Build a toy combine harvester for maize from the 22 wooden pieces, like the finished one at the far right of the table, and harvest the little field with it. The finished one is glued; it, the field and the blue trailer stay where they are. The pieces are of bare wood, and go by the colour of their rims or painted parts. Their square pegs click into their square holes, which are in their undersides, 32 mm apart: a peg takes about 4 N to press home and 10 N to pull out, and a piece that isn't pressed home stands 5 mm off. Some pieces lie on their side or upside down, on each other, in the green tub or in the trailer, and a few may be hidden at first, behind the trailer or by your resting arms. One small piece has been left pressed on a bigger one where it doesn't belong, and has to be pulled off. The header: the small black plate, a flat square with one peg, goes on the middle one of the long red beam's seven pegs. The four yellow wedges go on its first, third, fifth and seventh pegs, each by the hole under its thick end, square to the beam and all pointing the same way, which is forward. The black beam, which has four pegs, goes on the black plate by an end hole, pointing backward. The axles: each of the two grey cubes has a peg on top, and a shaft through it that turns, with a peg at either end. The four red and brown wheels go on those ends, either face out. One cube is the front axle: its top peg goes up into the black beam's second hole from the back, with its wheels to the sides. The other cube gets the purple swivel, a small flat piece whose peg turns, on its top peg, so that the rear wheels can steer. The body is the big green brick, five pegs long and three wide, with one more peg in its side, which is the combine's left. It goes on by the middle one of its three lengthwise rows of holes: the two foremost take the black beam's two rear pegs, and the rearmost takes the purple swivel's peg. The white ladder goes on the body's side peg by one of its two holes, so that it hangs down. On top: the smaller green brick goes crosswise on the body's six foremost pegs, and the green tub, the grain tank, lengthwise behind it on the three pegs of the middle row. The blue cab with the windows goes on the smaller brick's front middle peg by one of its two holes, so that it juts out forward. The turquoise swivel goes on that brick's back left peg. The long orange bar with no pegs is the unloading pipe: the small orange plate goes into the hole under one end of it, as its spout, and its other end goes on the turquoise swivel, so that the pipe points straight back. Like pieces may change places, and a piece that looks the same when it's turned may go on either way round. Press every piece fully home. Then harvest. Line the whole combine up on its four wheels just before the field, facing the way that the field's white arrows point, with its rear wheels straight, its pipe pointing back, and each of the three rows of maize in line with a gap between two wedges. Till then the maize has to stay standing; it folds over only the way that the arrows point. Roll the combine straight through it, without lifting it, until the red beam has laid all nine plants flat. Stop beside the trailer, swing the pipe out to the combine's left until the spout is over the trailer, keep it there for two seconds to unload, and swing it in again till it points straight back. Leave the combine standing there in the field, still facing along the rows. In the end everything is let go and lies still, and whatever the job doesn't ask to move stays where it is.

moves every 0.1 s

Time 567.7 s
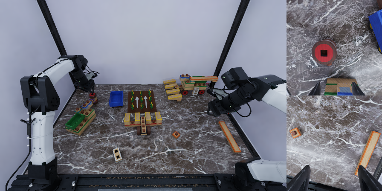C540 R580615356489592539596500527063 L408633419507597523594501467043

L482509519512505494500
L497504519512505495500
L508492518512505495500
L512486515511504495500
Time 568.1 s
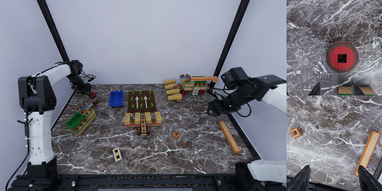C540 R580615356489592539596500527063 L402640422508596526594502466043

L512485510508503495500
L511486507507503495500
L511486505506503495500
L511486505506503495500
